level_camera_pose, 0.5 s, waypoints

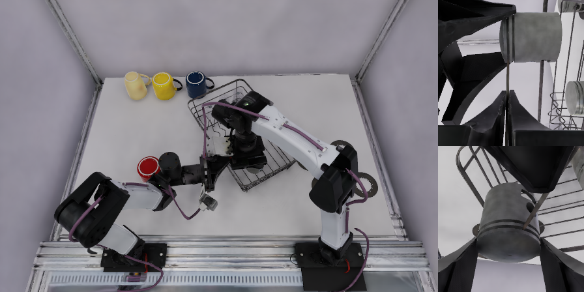R 87 764 405, 1 100 0, -18 1 98, 58. L 8 764 402, 99 2 12, -2 100 4, 2. Camera 954, -3 86 51, 100 3 0
R522691351501600500482501598058 L502691350599502512498600504002

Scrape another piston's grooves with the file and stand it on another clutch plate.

R523691349501600500530500595017 L503691348599501510498600504000
